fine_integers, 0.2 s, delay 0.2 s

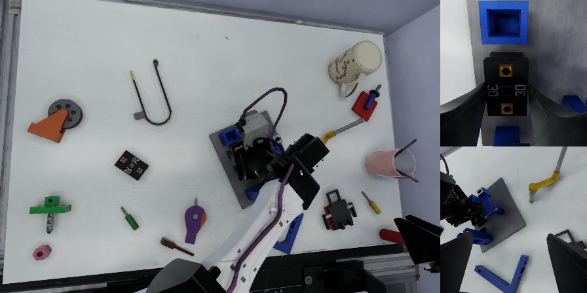R 198 -297 267, 91 18 -38, -3 -86 -50, 82. L 347 -17 56, 46 20 -86, 41 -91 1, 46. Camera 297 199 700, 12 -23 -97, -2 -97 23
19783,-29670,26727,-22688,4257,-14354,8240,34696,-1673,5558,-28689,-6228,-7752,4604

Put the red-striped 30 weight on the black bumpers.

19780,-29646,26738,-22679,4242,-14349,8240,34602,-1477,5201,-28678,-6243,-7769,96
